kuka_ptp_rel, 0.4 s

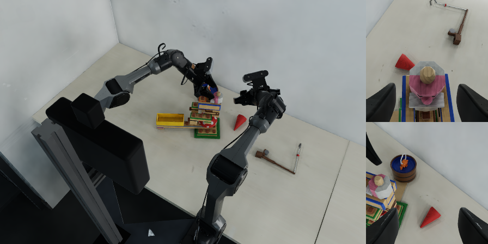R joints -5 94 -95 42 60 -60, 440 -210 347, 61 50 -61, 68 -73 8, 57. L joints -26 125 -128 -33 65 49, 450 -47 261, 25 -66 -70, -94 -35 -1, 58. Camera -346 -411 1176, 51 33 -79, 53 -85 -1

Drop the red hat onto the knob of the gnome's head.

R: PTP_REL {A1 1.48, A2 4.24, A3 2.51, A4 -0.59, A5 -5.54, A6 7.23}
R: GRIP(58.1)
L: PTP_REL {A1 2.24, A2 -10.73, A3 9.99, A4 1.81, A5 -2.41, A6 -4.59}
L: GRIP(57.8)
